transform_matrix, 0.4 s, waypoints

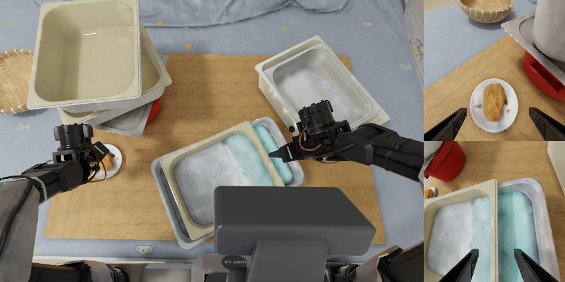R 322 -143 161, 8 44 -89, 39 -84 -38, 43. L 315 414 139, 34 34 -88, 72 -70 1, 72. Camera 178 52 763, 29 0 -96, -1 -100 0
right matrix: 0.918 0.388 0.082 0.322 0.315 -0.839 0.444 -0.143 0.241 -0.382 -0.892 0.161; gripper: 0.043
left matrix: 0.607 0.718 0.340 0.315 0.631 -0.696 0.343 0.414 0.483 0.007 -0.876 0.139; gripper: 0.072

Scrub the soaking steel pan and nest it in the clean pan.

right matrix: 0.917 0.390 0.079 0.322 0.319 -0.840 0.440 -0.114 0.238 -0.378 -0.895 0.100; gripper: 0.042
left matrix: 0.618 0.708 0.341 0.329 0.631 -0.706 0.322 0.434 0.469 0.016 -0.883 0.060; gripper: 0.071
